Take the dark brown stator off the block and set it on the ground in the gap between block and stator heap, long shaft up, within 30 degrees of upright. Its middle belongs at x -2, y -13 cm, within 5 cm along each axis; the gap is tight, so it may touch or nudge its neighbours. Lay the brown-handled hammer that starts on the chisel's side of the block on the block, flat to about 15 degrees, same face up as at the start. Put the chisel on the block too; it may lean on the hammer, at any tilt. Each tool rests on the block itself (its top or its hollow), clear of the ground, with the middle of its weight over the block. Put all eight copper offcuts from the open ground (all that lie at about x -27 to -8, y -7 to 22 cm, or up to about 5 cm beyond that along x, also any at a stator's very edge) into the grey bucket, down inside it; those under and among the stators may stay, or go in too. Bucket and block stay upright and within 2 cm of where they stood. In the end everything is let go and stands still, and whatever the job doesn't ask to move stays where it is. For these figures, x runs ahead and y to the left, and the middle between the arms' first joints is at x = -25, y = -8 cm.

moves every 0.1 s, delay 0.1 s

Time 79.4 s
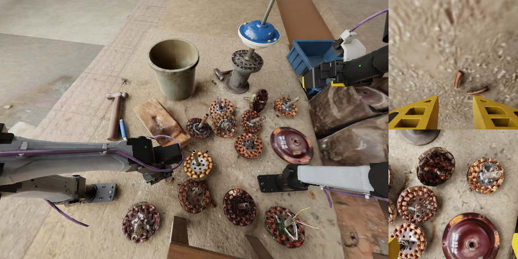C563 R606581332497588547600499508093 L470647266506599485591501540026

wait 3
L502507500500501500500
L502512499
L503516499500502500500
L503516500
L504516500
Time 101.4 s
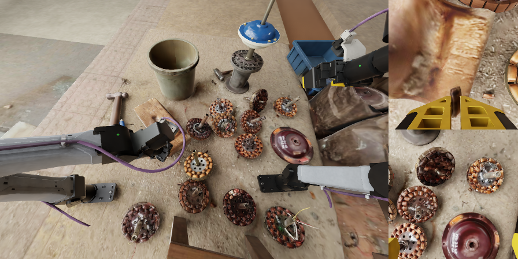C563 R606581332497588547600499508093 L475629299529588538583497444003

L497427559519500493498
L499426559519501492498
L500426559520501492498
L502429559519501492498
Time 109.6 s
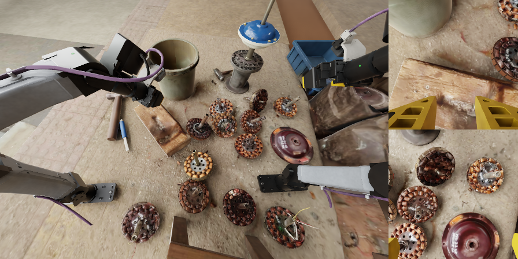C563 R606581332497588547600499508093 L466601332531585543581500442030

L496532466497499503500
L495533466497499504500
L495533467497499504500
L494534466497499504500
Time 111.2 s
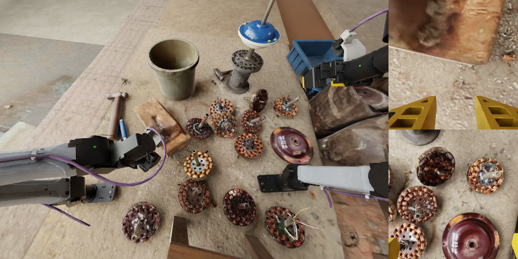C563 R606581332497588547600499508093 L462636288529590532578497438030

L494520494500498504500
L494521498500498505500
L493523498500499506500
L492525498500499507500
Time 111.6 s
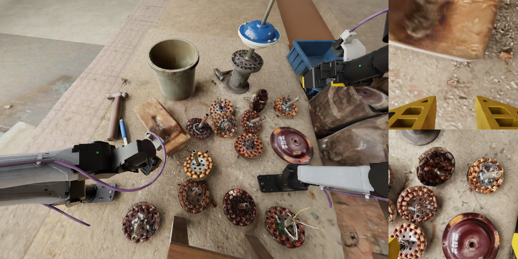C563 R606581332497588547600499508093 L463639286531589533579495439030

L491527497499500509500
L491527497499500509500
L491526497499500509500
L490525497499500509500
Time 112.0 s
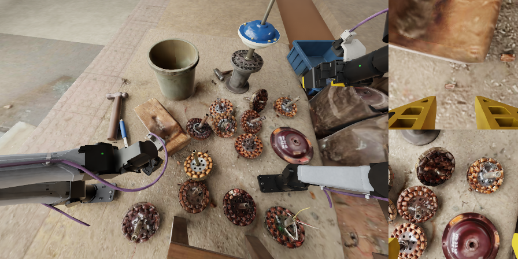C563 R606581332497588547600499508093 L464641287531589533579495439030

L489524497499500509500
L488522497499500509500
L488520497499500509500
L487519496499500509500
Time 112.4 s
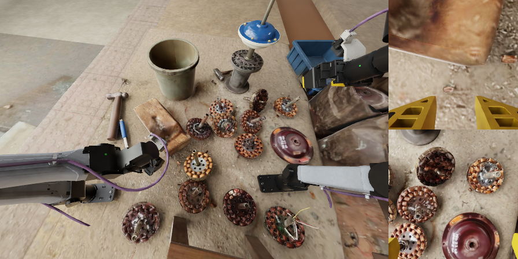C563 R606581332497588547600499508093 L464643287532589533579494439030

L487519496499500509500
L486519496499500509500
L486519496499500510500
L488516497499500509500
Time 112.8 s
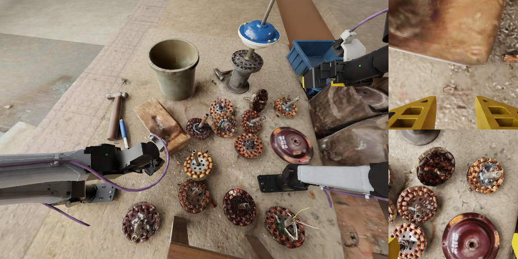C563 R606581332497588547600499508093 L464644287530589533579495439030

L491510498500500506500
L493505498500500504500
L494503498
L496501499
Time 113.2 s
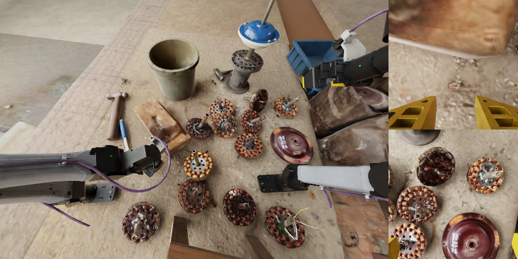C563 R606581332497588547600499508093 L462647286526591533579499439030

L496501499
L497501499
hold
hold
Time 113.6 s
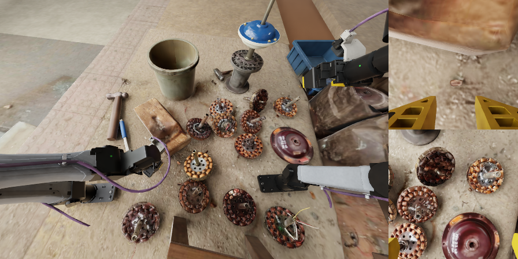C563 R606581332497588547600499508093 L461648286525591533579500439030

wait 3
L503505503
L505510505
L507513507
L508508507
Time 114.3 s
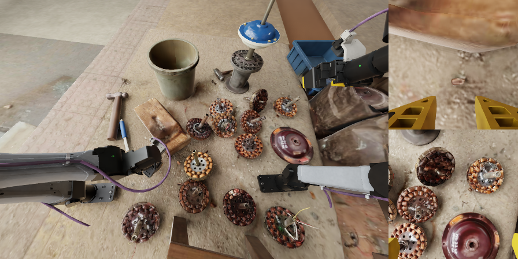C563 R606581332497588547600499508093 L460650286522592532579502439030

L510504507501500496500
L510502508501500495500
L509502507501500496500
L507502507501500496500
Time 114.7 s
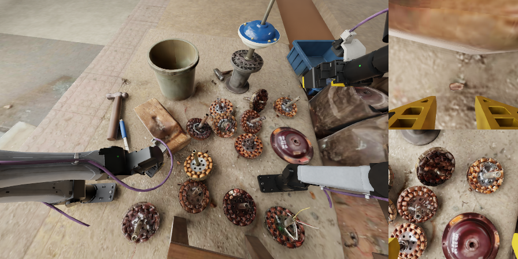C563 R606581332497588547600499508093 L461652286522592532579502439030

L507500506501501496500
L507499505501501496500
L506500505
L506500505500501497500
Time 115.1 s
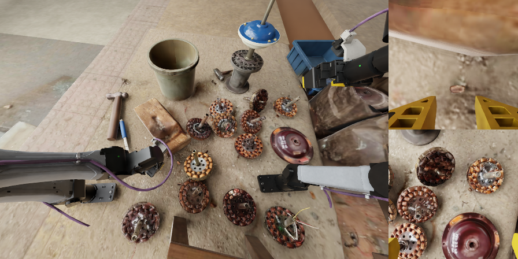C563 R606581332497588547600499508093 L461652287523592532580502439030

L505503504
L505505504499501499500
L505507503
L505508503
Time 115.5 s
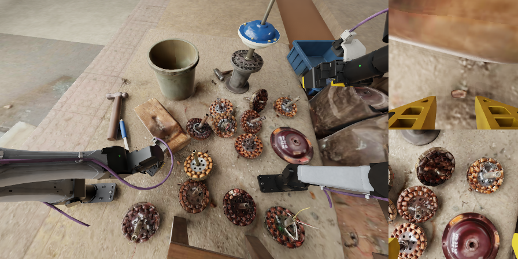C563 R606581332497588547600499508093 L461654287522592532580502440030

L506505502
L506503502
L504503501
L503503501
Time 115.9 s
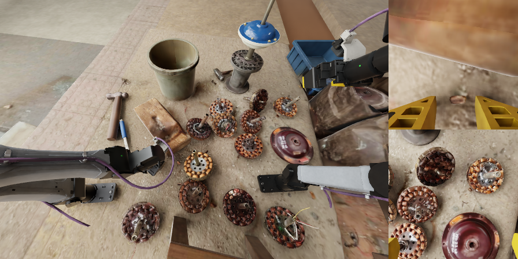C563 R606581332497588547600499508093 L462654288523592533580501440030

L502503500
L502503500
L501503500
L500503499
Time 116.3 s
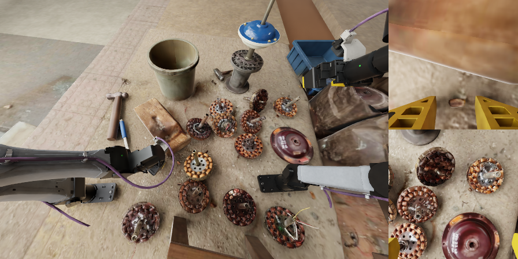C563 R606581332497588547600499508093 L463654289524591533580501440030

L499503498
L499503498
L498503498
L498503498500500501470
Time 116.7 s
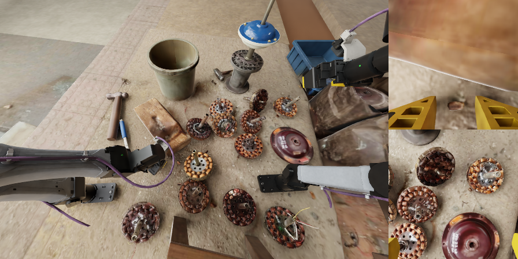C563 R606581332497588547600499508093 L464654289525591533579500439030

L497503498500500501470
L496503499500500502488
L495503498500500502488
L495503498500500502488
L490489496502499501490
L484476493505499500490
L477466496512497496490
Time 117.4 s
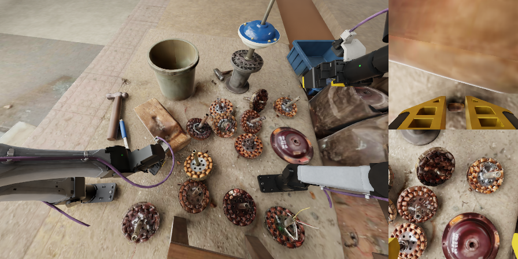C563 R606581332497588547600499508093 L463654288526591532579499439013

L476457502520494491490
L480451516525493488490
L482449527526491487490
L491442544524491487490
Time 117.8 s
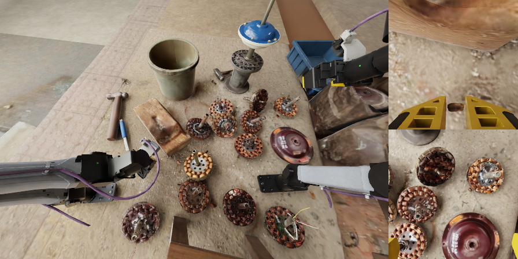C563 R606581332497588547600499508093 L456645288531584545580502440013

L499436555523493488490
L508432563520494489490
L514441546516498491490
L522434547516500489490
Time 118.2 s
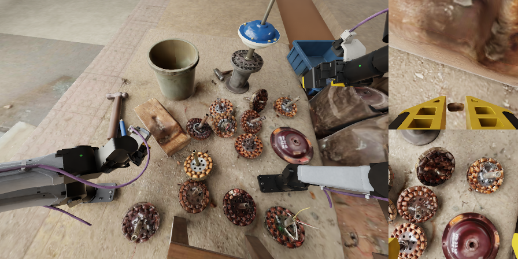C563 R606581332497588547600499508093 L451634302531574560585507448013

L524436549513502490490
L524431559512501490490
L523441544511502490490
L525440542511503490490
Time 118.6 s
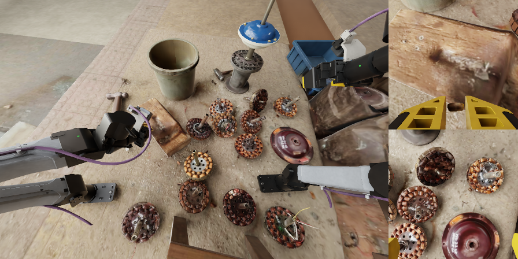C563 R606581332497588547600499508093 L455622317532568566587508451013

L524440544510503492490
L526432557509502491490
L519442542509502492490
L517446538507503494490
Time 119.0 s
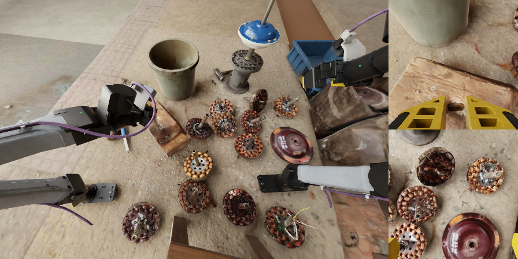C563 R606581332497588547600499508093 L461609332535562570587507451013

L518448540506503495490
L521439554506502495490
L520434559507501494490
L519436556507502495490
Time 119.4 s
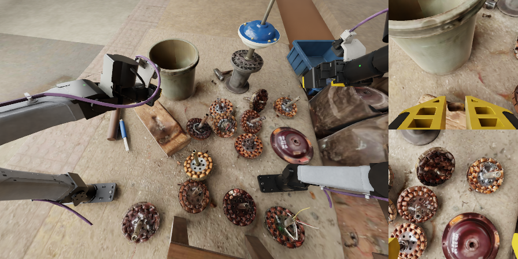C563 R606581332497588547600499508093 L466598348536559572587506451013

L517445548505502496490
L514454540504502496490
L512462535503502497490
L511466535502502497490
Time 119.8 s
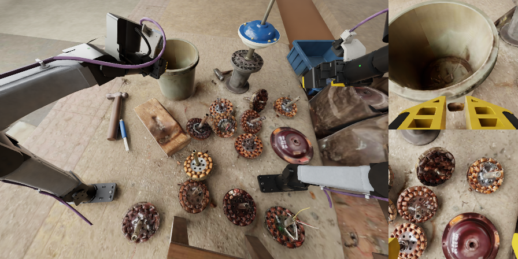C563 R606581332497588547600499508093 L471585366538555575587505452013

L510467535502501497490
L507484532500501498490
L504501528498501498490
L502512524496501499490
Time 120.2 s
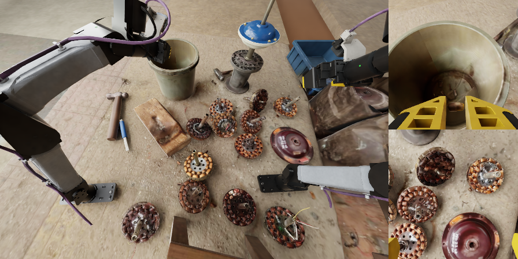C563 R606581332497588547600499508093 L474582379538554575588504452013

L501514522496501499490
L502507519498501498490
L503499515500501497490
L504492512502501496490
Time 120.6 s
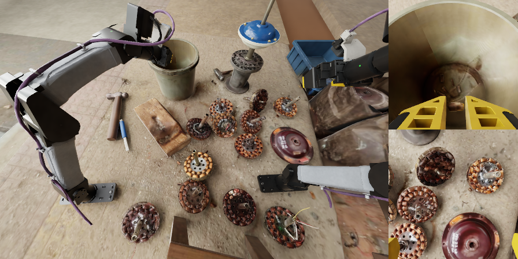C563 R606581332497588547600499508093 L474594386536562570588502452013

L504489510502501496490
L504488509502501496490
L504486509503501497490
L503484506503501497490
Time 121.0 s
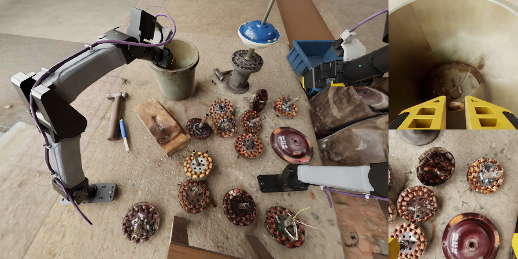C563 R606581332497588547600499508093 L474597389537563568588501452013

L503484505503501497490
L503485506503501497490
L503486507503500497490
L503487507503500497490
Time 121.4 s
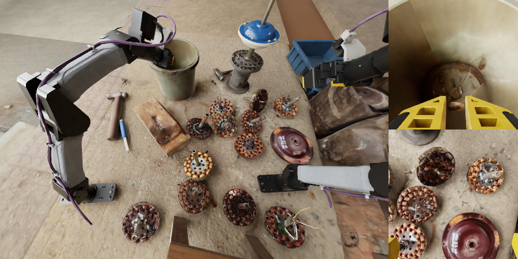C563 R606581332497588547600499508093 L474599390537564568588501452013

L503486505503500497490
L503483504503500497490
L503480503504500496522
L503479503504500496522
